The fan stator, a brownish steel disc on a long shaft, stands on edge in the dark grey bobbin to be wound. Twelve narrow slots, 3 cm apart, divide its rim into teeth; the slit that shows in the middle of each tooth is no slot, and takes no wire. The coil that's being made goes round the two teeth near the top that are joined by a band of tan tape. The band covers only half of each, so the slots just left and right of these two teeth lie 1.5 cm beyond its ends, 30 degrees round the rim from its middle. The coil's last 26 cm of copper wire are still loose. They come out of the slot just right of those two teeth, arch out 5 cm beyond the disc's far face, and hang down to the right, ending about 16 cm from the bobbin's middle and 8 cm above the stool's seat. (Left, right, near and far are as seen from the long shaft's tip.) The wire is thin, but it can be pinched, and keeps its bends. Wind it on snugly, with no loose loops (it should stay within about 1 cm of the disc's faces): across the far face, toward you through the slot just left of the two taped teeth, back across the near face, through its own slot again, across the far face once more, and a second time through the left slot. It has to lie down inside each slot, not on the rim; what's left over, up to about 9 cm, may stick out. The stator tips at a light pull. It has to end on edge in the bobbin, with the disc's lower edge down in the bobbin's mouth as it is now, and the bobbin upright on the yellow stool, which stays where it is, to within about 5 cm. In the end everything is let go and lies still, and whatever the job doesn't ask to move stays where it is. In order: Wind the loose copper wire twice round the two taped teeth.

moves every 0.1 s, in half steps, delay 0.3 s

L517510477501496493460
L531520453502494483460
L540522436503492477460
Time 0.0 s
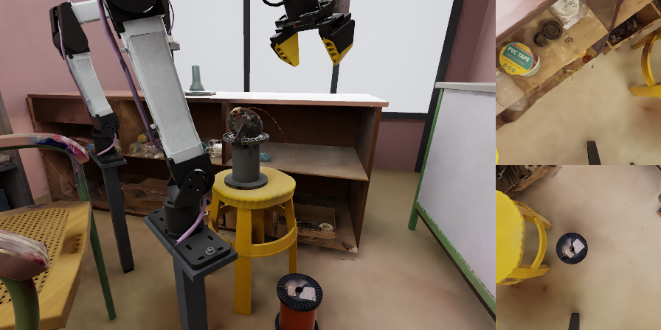C519 R532494386537588531563501422095 L417495524535589528562500422094

L545510436507486471472
L549504445509480467481
L551510451507478467494
L552512453505474468500
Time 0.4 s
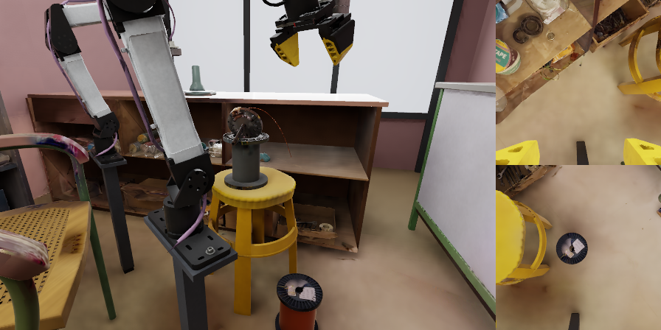C519 R532494386537588531563501422095 L421501514539589525561496421040

L553508455506472465500
L552504457506472465500
L550504458506472462500
L551504460506470462500
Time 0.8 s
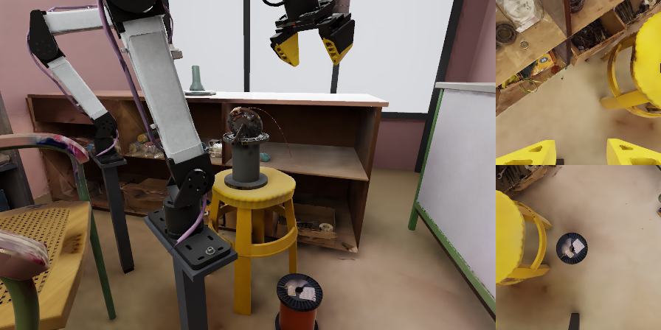C519 R532494386537588531563501422095 L428506502548583528562490422028

L551504460506470462500
L553502459505470460500
L553500459504468459500
L551500460503470460500
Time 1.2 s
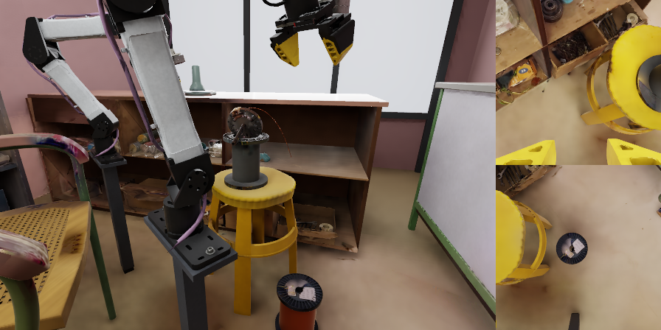C519 R532494386537588531563501422095 L436511491556577531564484425028

L553500459503470460500
L555504458503470460500
L554504456504472461500
L553504455503472460500
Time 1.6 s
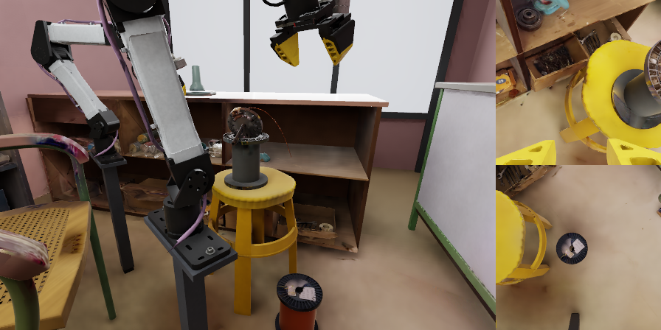C519 R532494386537588531563501422095 L442515481563569535565478427028

L553502455502472458500
L550502454500472459500
L549502452500474459500
L550504449502474458500
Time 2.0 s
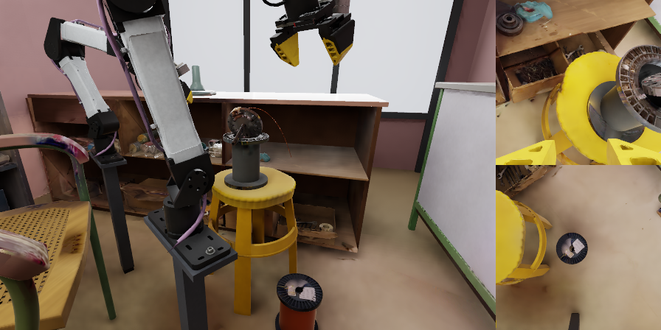C519 R532494386537588531563501422095 L450521470569559541567470432028

L548504450501476461500
L547504449501476461500
L549498445500478459500
L550488442499478457500
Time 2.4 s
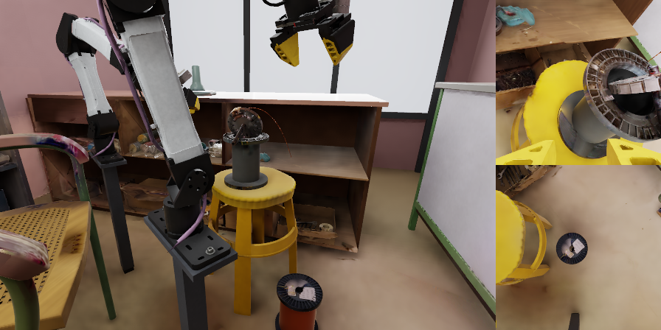C519 R532494386537588531563501422095 L458526459574549547566462436028

L553486439498480455500
L551488440499480457500
L547490444500480459500
L533486461500484468500
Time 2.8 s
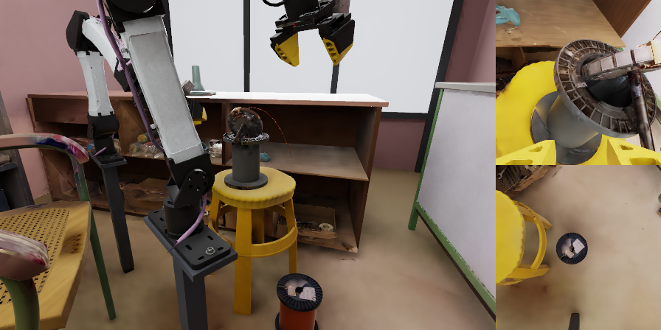C519 R532494386537588531563501422095 L465532449576539552565455439028

L526484469500484470500
L522482474501486472500
L521486472501486477500
L516492475503488480500
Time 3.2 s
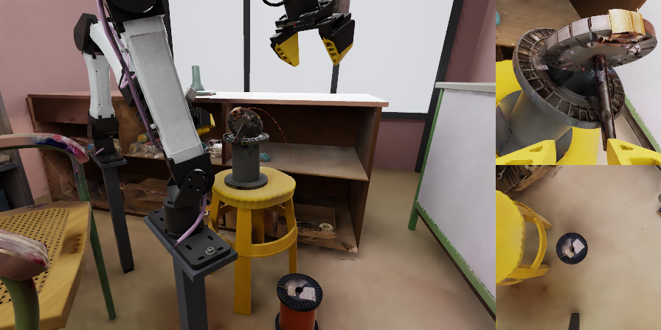C519 R532494386537588531563501422095 L471535440578528556561446442028

L513490479502490483500
L510490485503490485500
L510490485504492486500
L509492483503492489500
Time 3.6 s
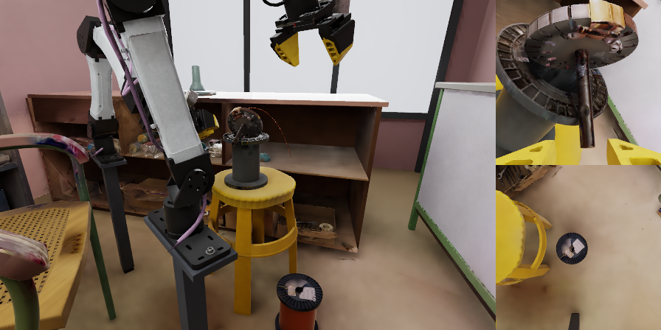C519 R532494386537588531563501422095 L475535436578522559559441444028

L509492483503492489500
L507492484504494491500
L502494492505494493500
L500494496506494494500
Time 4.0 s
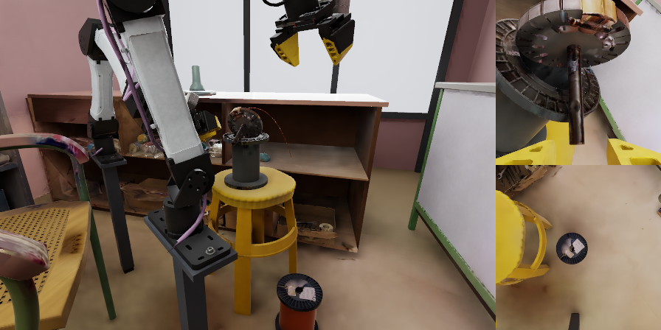C519 R532494386537588531563501422095 L477536433578519560557438446028

L499492498507494496500
L499492498505496497500
L498492497505496497500
L498492497505496497500
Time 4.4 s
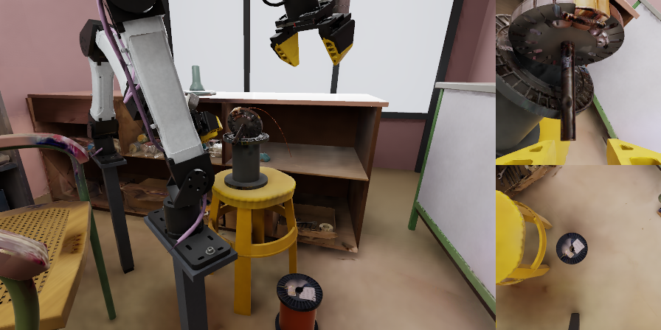C519 R532494386537588531563501422095 L478536432578517560556436447028

L499494498506496499500
hold
hold
hold
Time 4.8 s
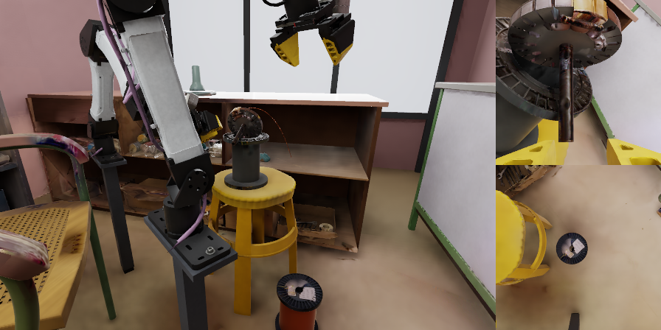C519 R532494386537588531563501422095 L478535432577516561555436447028

hold
hold
hold
L513516502502498508500
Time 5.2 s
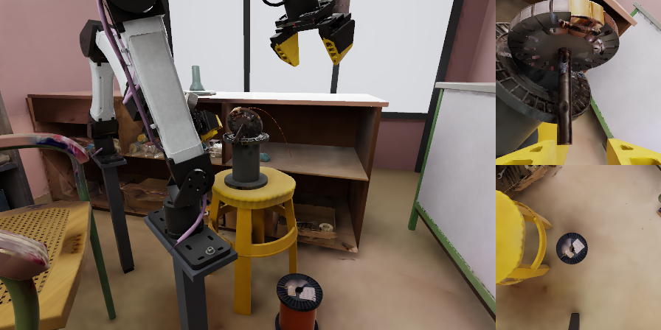C519 R532494386537588531563501422095 L477535432577514562556436446028

L525528504504494516500
L534540508504490523500
L535550517504488528500
L530552529504488528500
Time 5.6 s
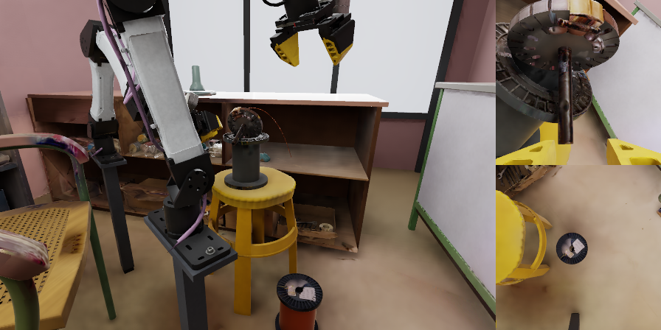C519 R532494386537588531563501422095 L478535431576515563557439445028

L523552533504490528500
L513542527501492522500
L509532525501494518500
L509524525499494514500
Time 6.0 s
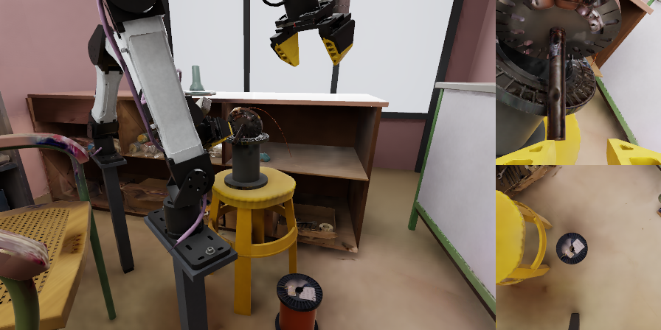C519 R532494386537588531563501422095 L485540431571520568565446447028

L510522526500496512500
L508518523498496508500
L507518521497496506500
L510518517498496508500
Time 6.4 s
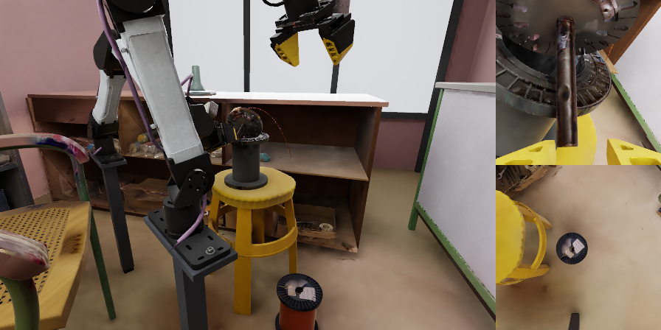C519 R532494386537588531563501422095 L487543433568523570570452447028

L512520521498496508500
L513520523498496508500
L507516521498498508500
L506514515499498507500
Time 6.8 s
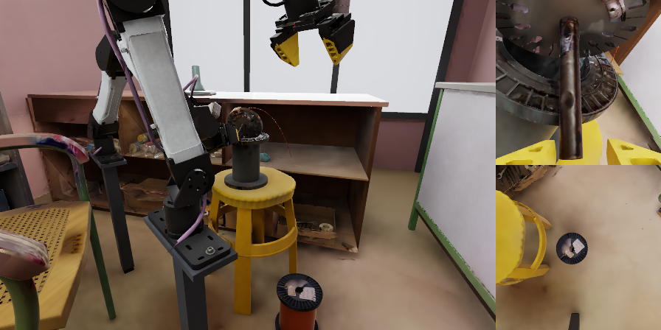C519 R532494386537588531563501422095 L488544435566524571572454448028

L503512510
L504512507
L502512508
L502510508
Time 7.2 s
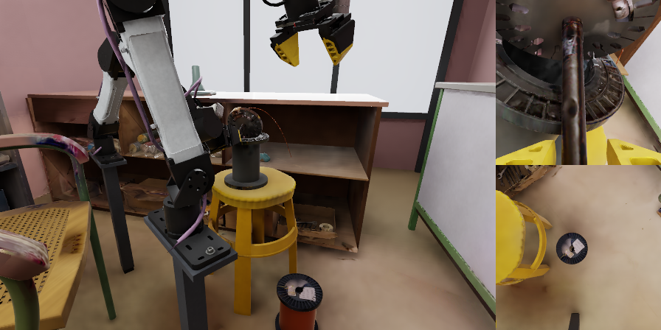C519 R532494386537588531563501422095 L489545437565524572574456449028

L500510509
L501506506
L500504504
hold
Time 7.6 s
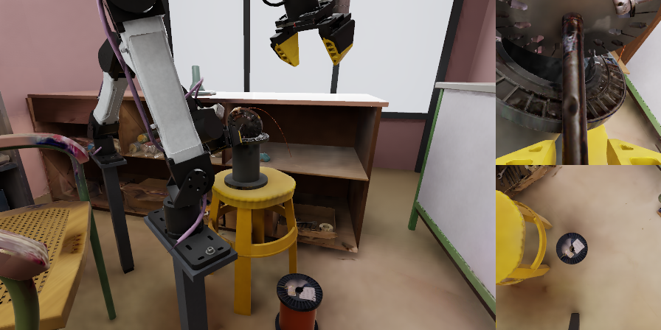C519 R532494386537588531563501422095 L489546437564525572574457449028

hold
hold
hold
R503518510501508513460 L500500500499500498471
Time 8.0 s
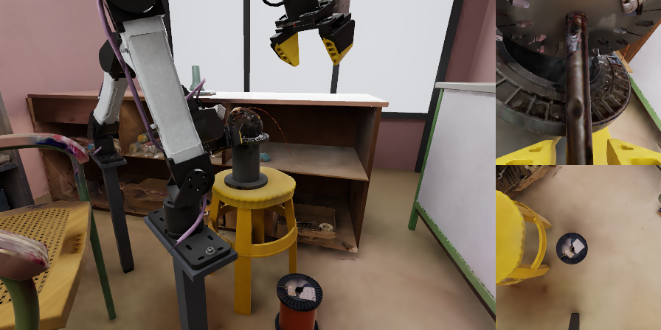C519 R532494386537588531563501422095 L490546438564526572575457450028

R506536519501516527460 L500500500499500498472
R509552529503524537460 L500500500499500498487
R507556533503528542480 L498500501500500500487
R502548536505530543489 L498500501500500500487
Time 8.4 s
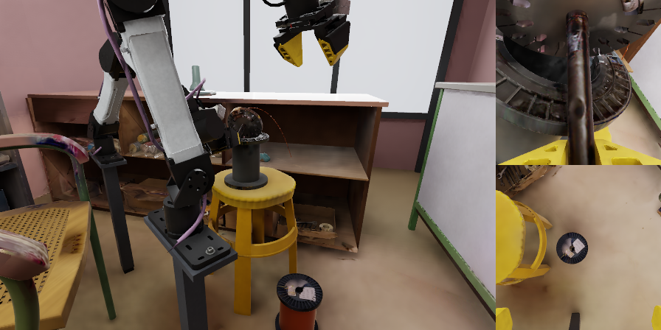C519 R532495386536588530562502421066 L489546438564527572575457450014

R499542535505532543500
R497542536506532544500 L497500502500506500490
R495546537505532545500 L492500502500510500490
R493548536506532547500 L489500504501516502490
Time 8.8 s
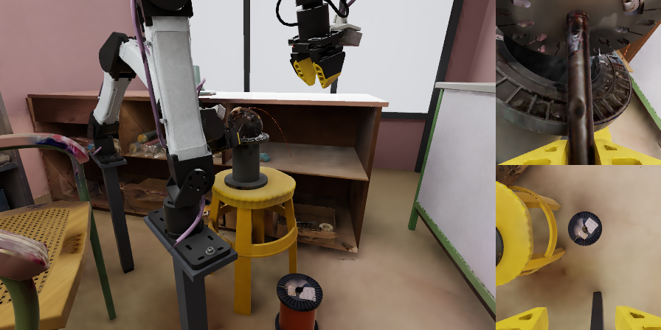C519 R536505391521594526550512414037 L489546438564527572575457450014

R494546538506532547500 L487500505500520504490
R494546538506532547500 L486500508500524504490
R494544538506532547500 L486498508500526504490
R493544536504532548500 L487498510500530504490
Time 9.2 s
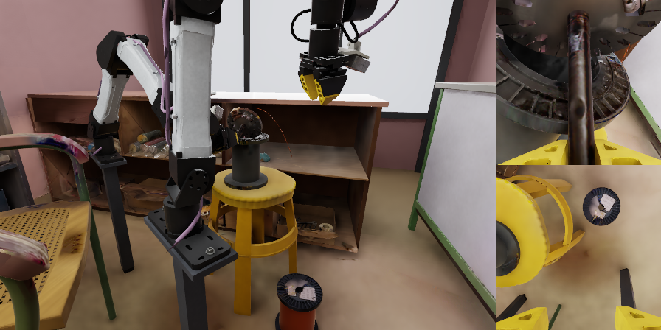C519 R538514396505597525533522408037 L488546438568525569572455447014

R493544536505532550500 L489498509500532504490
R493544536503532551500 L490496510499534503490
R491544537503532551500 L492496511498534501490
R492542534503532551500 L493496513498534501490
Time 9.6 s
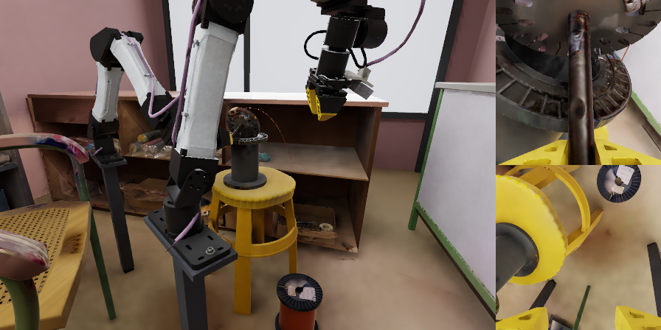C519 R540523401489596527514528405037 L485547439575526560565456438014

R492540534503534551500 L493496516499536503490
R493540533502534554500 L493496516501536502490
R493540533502534554500 L493496516502538503490
R491540533503534555500 L493496516502538503490
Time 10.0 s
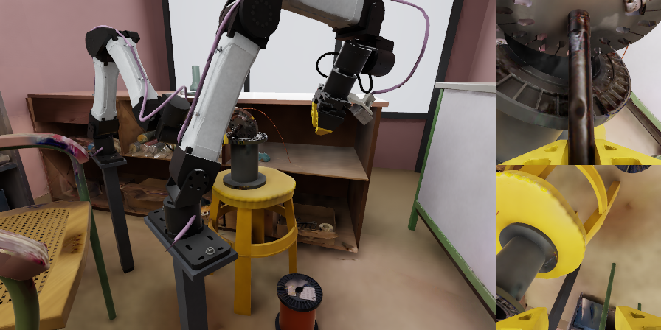C519 R541532407473591530495530405037 L482547441584526548554456429014

R490540531502534556500 L493496513502540503490
R486536533502534556500 L492496511501538502490
R484536534502534556500 L493496508503538501490
R475536532502534556500 L495498507503538501490
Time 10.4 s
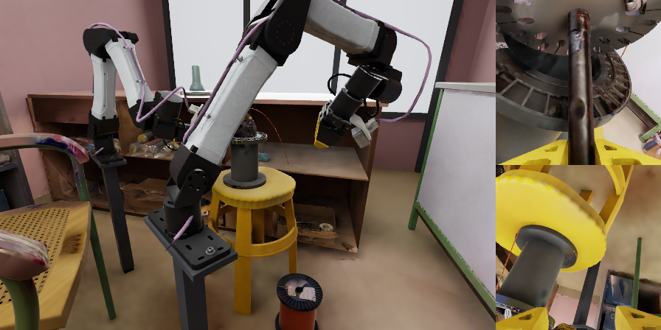C519 R543541412459583537474528408037 L479547445590527534543455421014

R470536533502534556500 L494498506503538501490
R466532530501532555500 L493498504504534503490
R464532527501530552500 L494498501504530503490
R465530524500526546500 L496498497504526503490
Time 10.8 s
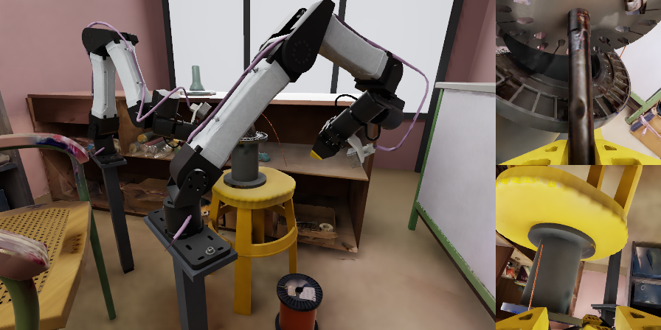C519 R542549417448573544456522413037 L478546448594527519530454416014

R471518518500518537500 L496498493505520502490
R477512515500516532500 L496500493505516502490
R478510514500514530500 L496500493505516502490
R475512512499514530500 L496500493505516502490
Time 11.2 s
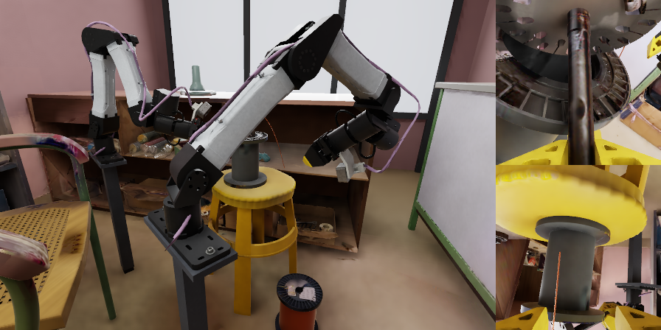C519 R539555420442563552442513419037 L477546450596527510522454414014

R474514510499514530500 L496500493505516502490
R474516510498512529500 L496500493505514502490
R475514512498512529500 L496500493506514503490
R476512511498510529500 L495500491506514503490
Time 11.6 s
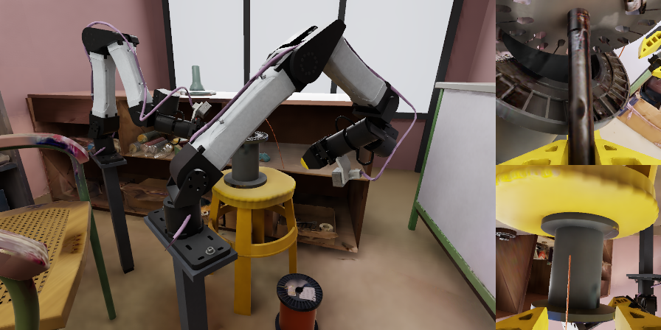C519 R539557422441558556437511423037 L477546451596527507519453414014

R477508508496508525500 L497500490506512503490
R476504506497506523500 L497500490505512502490
R478500505497504520500 L497500490505510502490
R477498504496504518500 L497500490505510502490
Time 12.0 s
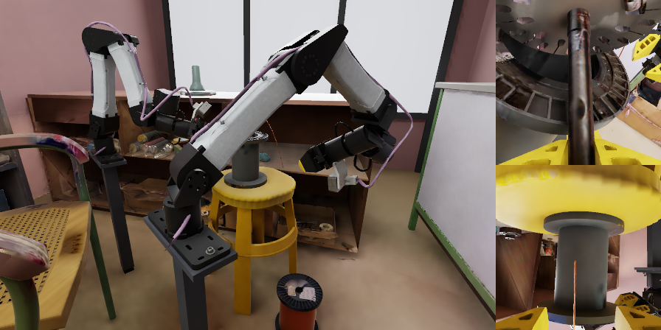C519 R538559423440554559433507426037 L477546451596527504517453413014

R479498503496502518500 L498500488505508502490
R479498503496502518500 L498500488503508501490
R480496502495502516500 L500498488501506502490
R484496500496502514500 L500498491
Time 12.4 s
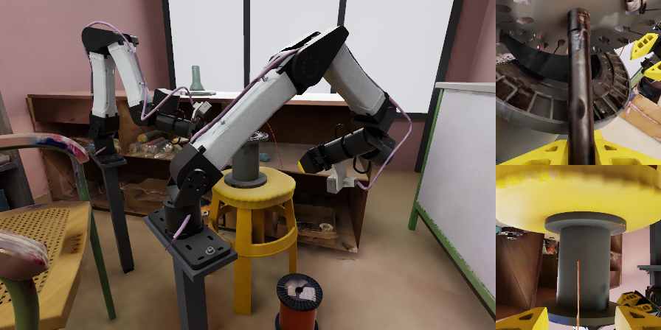C519 R537559423440553560432506427037 L476546452596528504516455412014

R490496499498500508500 L501498490
R495498498 L501498490
L501498490
L501498490
